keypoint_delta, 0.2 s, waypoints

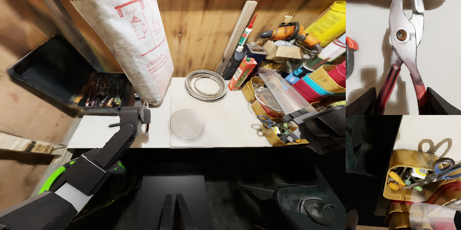R 510 362 135, 41 90 14, -31 0 95, 99. L -152 464 255, -4 90 43, 100 1 7, 52. Base. Camera 568, 2 86 51, 100 -2 0

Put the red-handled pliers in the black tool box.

R500500500500500500500500500 L501496499460498499542500504
